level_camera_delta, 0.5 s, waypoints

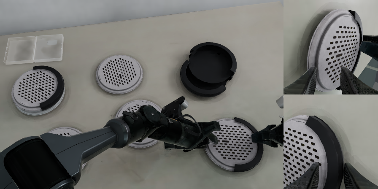R 321 677 265, -52 82 23, 85 49 18, 33. L 173 664 248, 77 64 4, 64 -77 3, 32. Camera 709, 0 86 51, 100 0 0

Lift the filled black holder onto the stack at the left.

R500509500500498500496 L491495498500500501501
